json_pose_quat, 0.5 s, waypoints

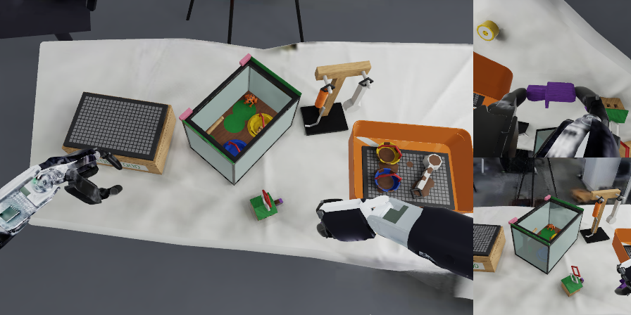R 318 -193 53, 31 16 -94, -56 83 -5, 58, tips 19 -16 149, 14 61 148, 0 30 93, -13 21 91, -33 33 92. L 334 236 108, 20 -74 -64, 96 26 0, 33, tips 19 9 148, 29 64 138, 28 31 78, 40 30 74, 52 31 72. Camera 143 -19 770, 37 5 -93, 12 -99 0
{"right": {"position": [0.318, -0.193, 0.053], "rotation": [0.173, -0.294, 0.939, 0.030], "gripper": 0.058, "thumb": [0.019, -0.016, 0.149], "index": [0.014, 0.061, 0.148], "middle": [0.000, 0.030, 0.093], "ring": [-0.013, 0.021, 0.091], "little": [-0.033, 0.033, 0.092]}, "left": {"position": [0.334, 0.236, 0.108], "rotation": [0.337, 0.550, 0.720, -0.255], "gripper": 0.033, "thumb": [0.019, 0.009, 0.148], "index": [0.029, 0.064, 0.138], "middle": [0.028, 0.031, 0.078], "ring": [0.040, 0.030, 0.074], "little": [0.052, 0.031, 0.072]}}

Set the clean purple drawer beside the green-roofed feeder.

{"right": {"position": [0.310, -0.162, 0.046], "rotation": [0.335, -0.304, 0.885, 0.108], "gripper": 0.042}, "left": {"position": [0.334, 0.237, 0.108], "gripper": 0.036, "thumb": [0.019, 0.010, 0.148]}}
